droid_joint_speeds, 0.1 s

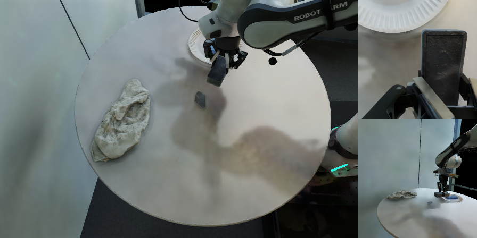R joints -16 -8 -5 -131 1 124 -91, 459 -180 85, 0 3 -100, -93 37 1, 47. Camera 551 349 717, 4 -45 -89, -100 -9 0

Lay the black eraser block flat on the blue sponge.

[-0.18, 0.30, -0.23, 0.38, 0.05, -0.07, -0.18, 0.93]
